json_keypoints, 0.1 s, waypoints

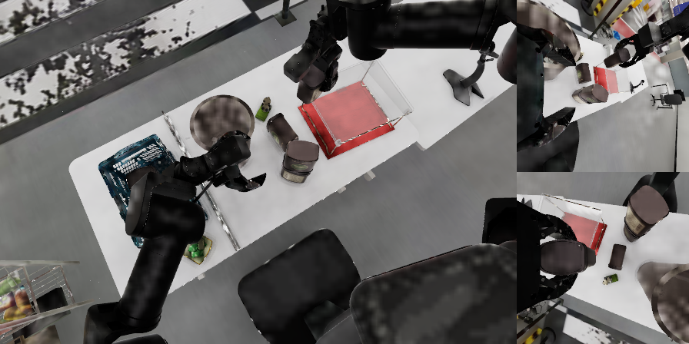R 549 -308 255, 6 -9 -99, 97 23 4, 65. L 426 -30 275, 1 -75 -66, -97 14 -18, 97. Camera 208 104 956, 25 -16 -95, -54 -84 0
{"right": {"points": [541.4, -297.6, 374.0, 507.4, -317.9, 253.0, 590.1, -298.1, 256.3]}, "left": {"points": [424.6, 59.6, 354.1, 369.7, -22.0, 264.0, 483.0, -38.7, 285.4]}}

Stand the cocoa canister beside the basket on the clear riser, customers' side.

{"right": {"points": [538.1, -344.0, 371.5, 511.4, -363.7, 250.9, 579.9, -347.5, 253.7]}, "left": {"points": [432.7, 32.1, 360.1, 369.6, -38.6, 266.2, 480.9, -67.5, 285.5]}}
